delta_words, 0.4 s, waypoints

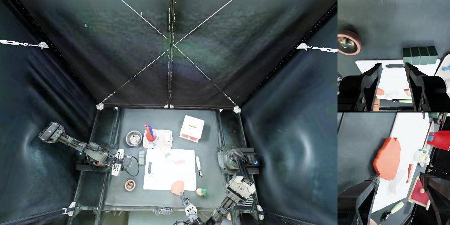R 105 1061 -66, -47 55 69, -32 -83 45, 62. L -254 1014 115, 42 90 -8, 11 3 99, 36. Camera 1127, 1 90 44, 100 -2 0

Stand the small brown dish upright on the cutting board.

R right 0 tipaway 0 open 1 L left 1 down 44 near 92 tipaway 1 ccw 23 open 1
